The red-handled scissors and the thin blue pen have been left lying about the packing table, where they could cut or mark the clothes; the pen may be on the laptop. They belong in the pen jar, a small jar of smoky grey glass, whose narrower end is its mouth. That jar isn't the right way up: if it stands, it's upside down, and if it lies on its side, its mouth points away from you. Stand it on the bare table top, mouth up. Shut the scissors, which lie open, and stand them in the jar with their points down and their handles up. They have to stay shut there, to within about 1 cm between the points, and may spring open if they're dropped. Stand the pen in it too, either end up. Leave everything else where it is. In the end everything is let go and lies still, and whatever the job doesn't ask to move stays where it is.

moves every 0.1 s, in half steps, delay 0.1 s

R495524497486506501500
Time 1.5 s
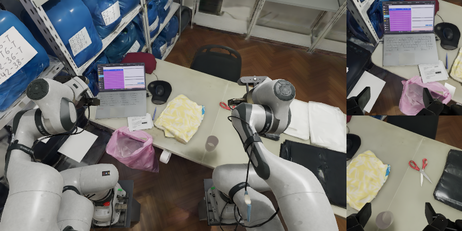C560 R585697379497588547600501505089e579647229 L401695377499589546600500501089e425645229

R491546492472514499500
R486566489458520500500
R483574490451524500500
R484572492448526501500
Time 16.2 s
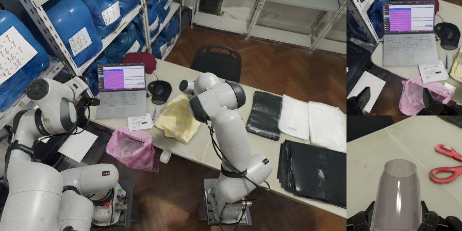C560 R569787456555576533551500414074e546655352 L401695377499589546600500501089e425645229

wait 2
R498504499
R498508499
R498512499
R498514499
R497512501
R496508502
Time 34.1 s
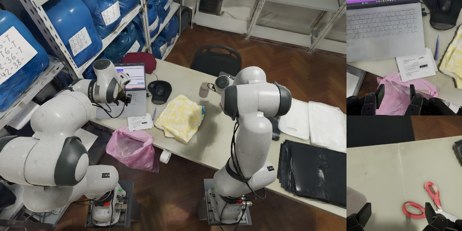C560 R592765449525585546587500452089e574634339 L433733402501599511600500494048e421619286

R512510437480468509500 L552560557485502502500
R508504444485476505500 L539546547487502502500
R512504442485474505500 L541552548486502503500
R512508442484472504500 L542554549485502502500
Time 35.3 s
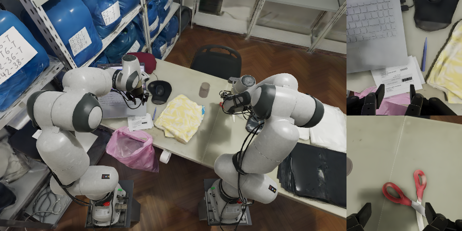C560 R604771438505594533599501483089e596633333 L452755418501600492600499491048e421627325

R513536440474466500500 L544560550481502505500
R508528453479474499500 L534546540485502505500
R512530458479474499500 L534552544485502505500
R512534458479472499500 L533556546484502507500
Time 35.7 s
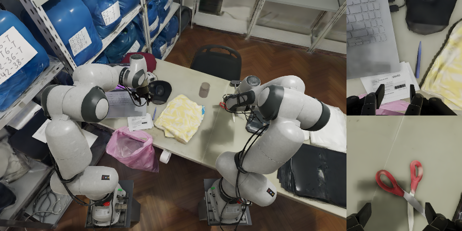C560 R608775432501597525600500496089e602634332 L459764424500599484599498489048e422636339

R514538454475466499500 L539562552481502507500
R509530463481474500500 L528548543487500506500
R511532462479474499500 L528554545487500506500
R513536459477470500500 L528558545484502507500
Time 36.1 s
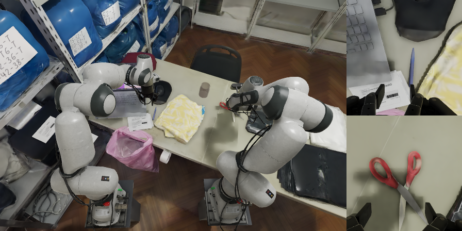C560 R612779428500598518600499506089e605636332 L464771428500598478599498488048e425644348

R514540457475468499500 L529560548484502507500
R510532464479474499500 L525550543489502507500
R508536467482476498500 L520550540490502508500
R507538469485478498500 L512544533491502506500
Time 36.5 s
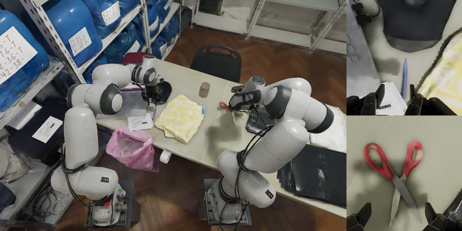C560 R615784424498599510598500518089e609638334 L470780433499596471599498487048e428656356

R507538469486478496500 L507536530493502507500
R509536470486480496500 L504530528493500507500
R508532472487482494500 L502524524494500506500
R507526474487484494500 L500520523496500507500
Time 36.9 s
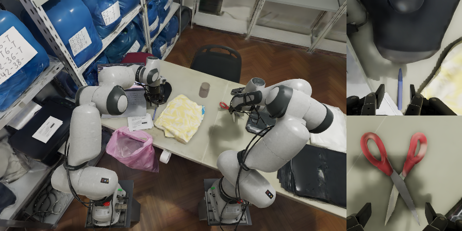C560 R617788422497600506597501524089e611641335 L473786435498595468599498487048e430664360

R506522475489486495500 L497518520496502507500
R505520477489486495500 L497516517496502507500
R505520477490486494500 L498514515496502507500
R503518476488486493500 L497514517497502505500
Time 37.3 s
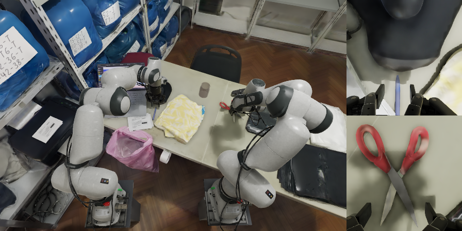C560 R618791422497600505596501527089e612642336 L474789437498594467599498487048e432668362

R500516477490488494500 L493508515499502506500
R498510480490490494500 L491504511499502506500
R497506482491490495500 L488500509499502506500
R497504482491490495500 L487496506499502506500
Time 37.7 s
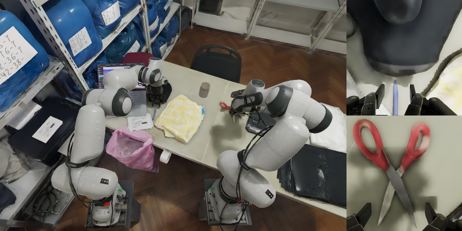C560 R618792421498600504596501528089e613643337 L475790438498594466599497487048e432671363

R498504480491490495500 L487496506499502506500
R498504485493492496500 L487496506499502506500
R497500489497496498500 L490496505
R500498493 L495498504
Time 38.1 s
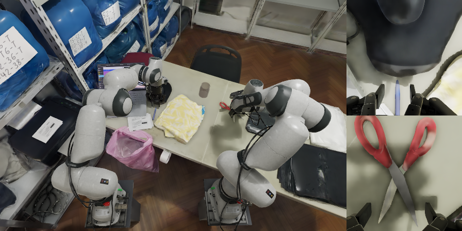C560 R618793419499600501595500531089e612643338 L474790438496594466599499487048e433672363

R503496495
R503496495
R502496497
R499494497
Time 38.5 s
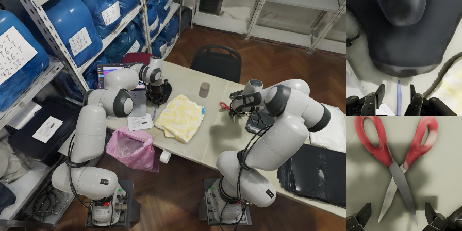C560 R618793419500600500595500532089e612643338 L474790439495594466599500486048e433672364

R499494497
R499496497
R498496496
R498498496
R496500495
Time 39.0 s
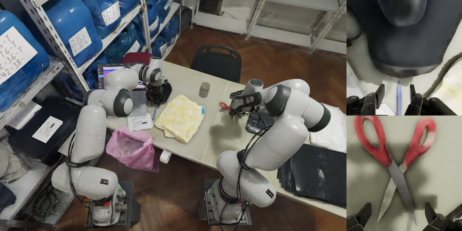C560 R618793419500600500595500532089e612643338 L473790439495594465599500486048e433673364

R496500495
R498500496
hold
hold
hold
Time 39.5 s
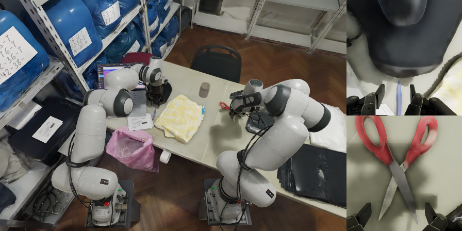C560 R618793419500600500595500532089e611643338 L473790439495594465599500486048e433673364

hold
L501504494
L504506490500502500500
L505508489
L504512490
L504514490
L501518494
L502520497
L502522497
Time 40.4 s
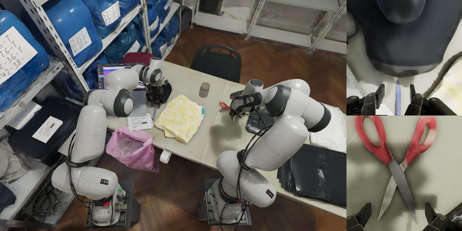C560 R618793419500600500595500532089e611643337 L474791437495593465599500486048e434673364

L503524499
L503524502
L502526504
L504526505
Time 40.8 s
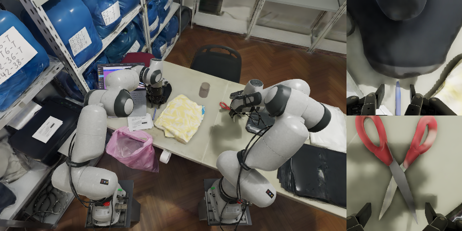C560 R618793419500600500595500532089e611643337 L473793436494593464599500486048e434674364

L505526508505502499500
L505526510505502499500
L500500500500500500500
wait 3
L500500500500500500460
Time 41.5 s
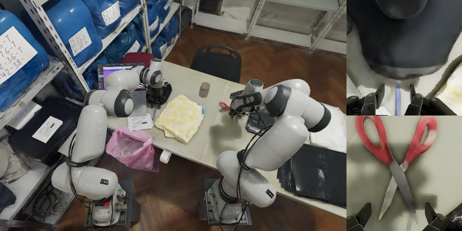C560 R618793419500600500595500532089e611643337 L473794436494593463599501486048e434674364

L500500500500500500460
L500500500500500500460
L502504497500500500465
L503504495500500500475
